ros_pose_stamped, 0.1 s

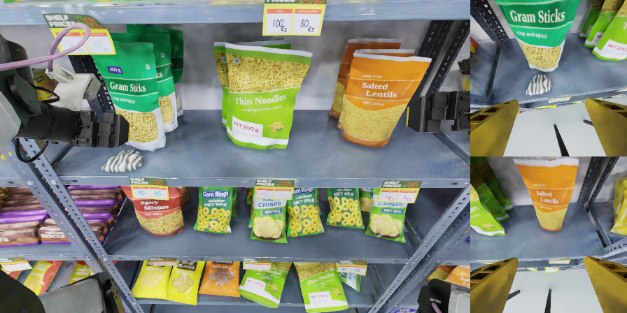R 271 -327 203, 83 -1 -55, -2 -100 -1, 94. L 280 338 164, 77 -11 -62, -12 -99 2, 94. Camera -137 47 427, 79 3 -62, 2 -100 -1
right_pose: {position: {x: 0.2706, y: -0.3274, z: 0.2026}, orientation: {x: -0.880, y: 0.011, z: -0.474, w: 0.001}}
right_gripper: {position: 0.0944}
left_pose: {position: {x: 0.2804, y: 0.3384, z: 0.1640}, orientation: {x: 0.900, y: -0.048, z: 0.432, w: 0.035}}
left_gripper: {position: 0.0944}

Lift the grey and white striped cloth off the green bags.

left_pose: {position: {x: 0.2960, y: 0.3331, z: 0.1395}, orientation: {x: 0.894, y: -0.176, z: 0.403, w: 0.088}}
